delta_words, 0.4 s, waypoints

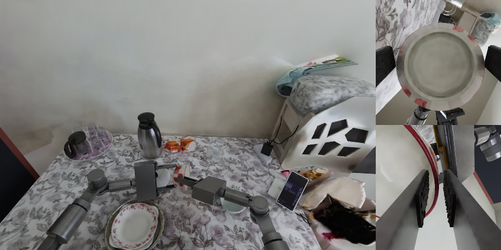R -26 646 465, -88 16 44, -45 -56 -70, 14. L -60 689 514, 95 11 28, -3 -90 44, 93. Base. Camera 798, 0 61 80, 100 0 0

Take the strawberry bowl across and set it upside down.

R right 0 open 6 L down 5 near 3 tipnear 1 close 15 B500500500
